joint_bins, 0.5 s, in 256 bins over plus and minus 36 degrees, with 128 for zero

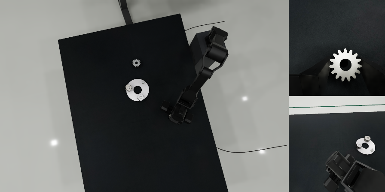R joints 50 136 70 3 0 0, 306 361 21, 30 35 -89, 76 -65 0, 37. Camera 485 378 1185, -4 -15 -99, -97 23 0

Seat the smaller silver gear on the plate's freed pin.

128 118 127 119 128 128 0
